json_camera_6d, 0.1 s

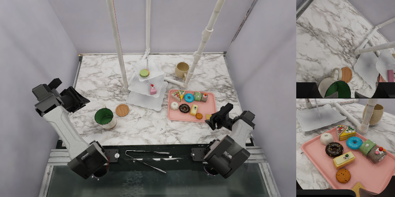R 361 118 954, -54 -35 77, 77 -57 28, 57. L -308 24 809, 22 -26 94, 77 -55 -33, 32. Camera 961, 0 -49 -87
{"right": {"position": [0.361, 0.118, 0.954], "rotation": [-0.344, -0.743, -0.574, 0.770, -0.573, 0.281], "gripper": 0.057}, "left": {"position": [-0.308, 0.024, 0.809], "rotation": [-0.604, -0.793, -0.080, 0.767, -0.551, -0.330], "gripper": 0.032}}

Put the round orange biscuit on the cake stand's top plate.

{"right": {"position": [0.357, 0.116, 0.961], "rotation": [-0.340, -0.735, -0.586, 0.758, -0.583, 0.292], "gripper": 0.057}, "left": {"position": [-0.308, 0.024, 0.809], "rotation": [-0.603, -0.793, -0.082, 0.767, -0.549, -0.331], "gripper": 0.032}}
